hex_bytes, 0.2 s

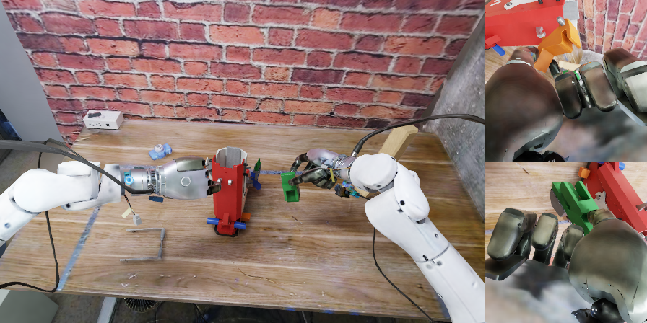R 126 643 529, -70 71 3, -31 -27 -91, 13, tips 3 -150 242, 3 -170 243, 12 -136 156, 36 -137 150, 50 -146 133. L -92 612 482, 16 72 68, 94 -33 12, 19, tips -39 156 226, -39 187 225, -16 150 130, 6 152 125, 21 163 111. Camera 880, 0 74 68, 100 0 0

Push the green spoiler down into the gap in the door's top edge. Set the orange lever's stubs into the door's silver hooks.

6CA86882E7EC71D7ECFFF80080080080080080080080080080080080080080080075385980F7DE80B957FFF800800800800800800800800800800800800800800800
